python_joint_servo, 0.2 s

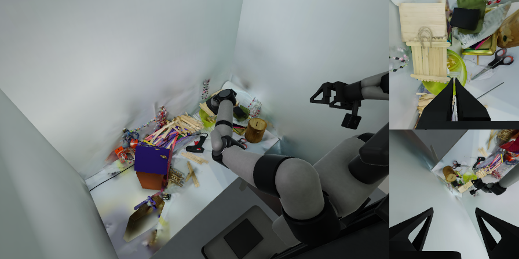R joints -139 130 -106 -141 -16 -44 -73, 200 -244 438, 57 2 -82, 46 82 34, 89. L joints -44 -9 -46 -60 -29 44 -60, 568 -111 142, 18 -28 -94, -98 -8 -16, 4. Camera 23 432 955, 50 -37 -78, -58 -82 1
right.servo_j([-2.428, 2.275, -1.851, -2.459, -0.287, -0.760, -1.271])
right.gripper.move(0.089)
left.servo_j([-0.764, -0.159, -0.807, -1.044, -0.498, 0.761, -1.048])
left.gripper.move(0.004)

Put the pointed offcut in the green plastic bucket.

left.servo_j([-0.739, -0.162, -0.800, -1.004, -0.512, 0.704, -1.044])
left.gripper.move(0.000)
